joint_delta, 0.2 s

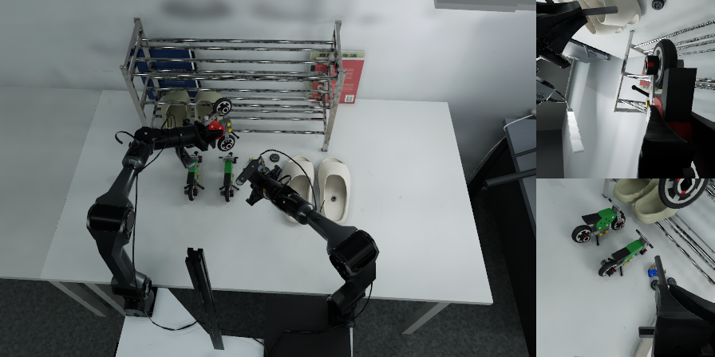R joints 40 88 -57 -22 13 1, 339 -28 180, 65 41 -63, 72 -61 34, 8. L joints -4 98 -82 -73 53 -105, 434 92 288, 47 -81 -35, 80 55 -22, 23. Camera -349 -123 1351, 51 4 -86, 6 -100 -1

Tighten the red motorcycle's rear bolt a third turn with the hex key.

R559503443304633624492 L500500500500500500477
